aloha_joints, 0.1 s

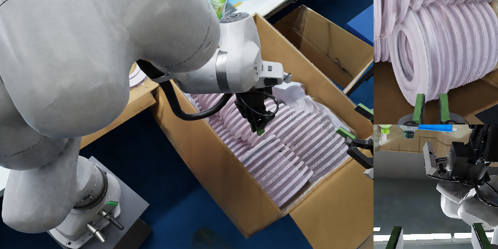R joints -12 18 2 -131 85 88 26, 504 -123 256, 9 100 0, -99 9 -14, 71. L joints -52 10 29 -138 -56 139 38, 427 42 104, -10 -47 -87, -21 -85 48, 18. Camera 35 -7 863, 33 26 -91, 62 -78 0
[-0.910, 0.179, 0.510, -2.410, -0.975, 2.418, 0.661, 0.20, -0.214, 0.306, 0.034, -2.288, 1.484, 1.534, 0.446, 0.78]

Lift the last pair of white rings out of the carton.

[-0.905, 0.241, 0.491, -2.380, -1.021, 2.402, 0.691, 0.21, -0.214, 0.306, 0.034, -2.288, 1.484, 1.534, 0.446, 0.79]
